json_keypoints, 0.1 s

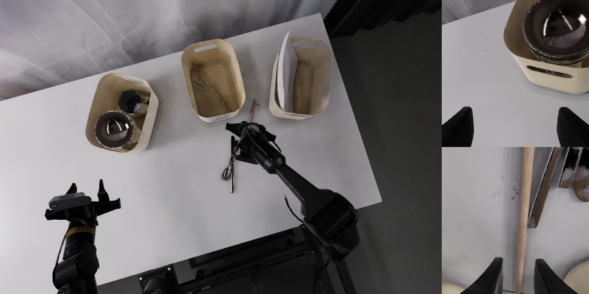R 430 -158 52, 27 -17 -95, 52 86 0, 22. L 382 332 251, 74 7 -67, -15 -95 -27, 60. Camera 338 -24 918, 7 -2 -100, -28 -96 0
{"right": {"points": [397.5, -138.2, 166.2, 419.4, -176.2, 52.5, 441.2, -140.1, 52.4]}, "left": {"points": [292.8, 323.3, 330.9, 375.9, 293.7, 240.4, 388.1, 369.3, 261.8]}}

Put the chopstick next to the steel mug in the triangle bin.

{"right": {"points": [401.4, -138.3, 153.4, 423.4, -176.9, 39.7, 446.0, -139.3, 39.8]}, "left": {"points": [292.7, 323.2, 330.9, 375.8, 293.5, 240.4, 388.2, 369.3, 262.0]}}
